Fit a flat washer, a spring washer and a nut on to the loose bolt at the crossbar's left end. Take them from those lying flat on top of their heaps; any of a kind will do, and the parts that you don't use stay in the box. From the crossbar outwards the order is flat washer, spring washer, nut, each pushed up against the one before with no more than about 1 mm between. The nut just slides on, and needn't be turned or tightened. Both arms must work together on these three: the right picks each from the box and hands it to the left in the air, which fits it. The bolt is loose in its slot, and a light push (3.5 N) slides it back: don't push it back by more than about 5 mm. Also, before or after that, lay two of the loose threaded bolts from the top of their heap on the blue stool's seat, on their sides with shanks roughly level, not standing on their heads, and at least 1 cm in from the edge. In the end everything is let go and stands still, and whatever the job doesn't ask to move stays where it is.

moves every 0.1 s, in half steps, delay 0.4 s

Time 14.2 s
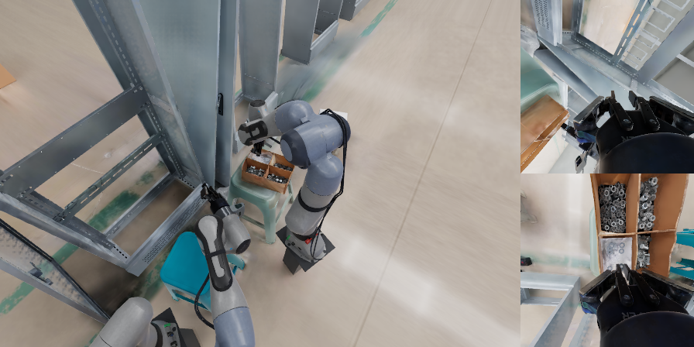C557 R495770457502600493456494410014e541643373 L439741389448520583447416487038e471706224

R456464469477538457490
R451466468475540458490
R445464467475542458490
R444462466477542460490
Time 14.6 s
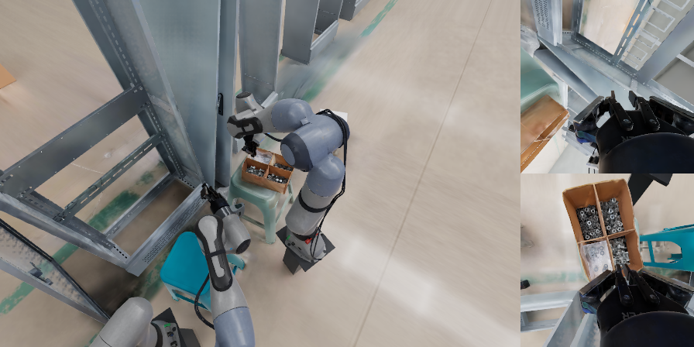C557 R489763447514597478440491420014e538644373 L439741389448520583447416487038e471706224

R445458464477542460490
R445456464477542460490
R446454462477542460490
R445452464477540460490
